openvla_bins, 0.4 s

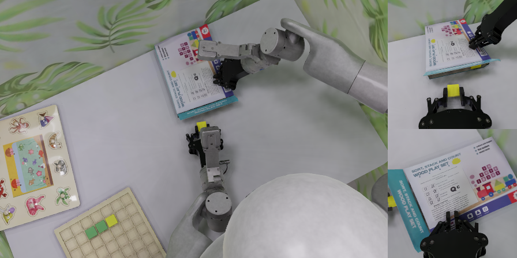R 66 -136 1146, -52 19 83, 1 -97 23, 8. L 24 5 1124, -13 -72 68, 99 -15 4, 24. Camera 1124, 0 -26 -97

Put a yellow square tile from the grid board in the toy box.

128 128 128 128 128 128 36 134 109 142 129 128 126 48
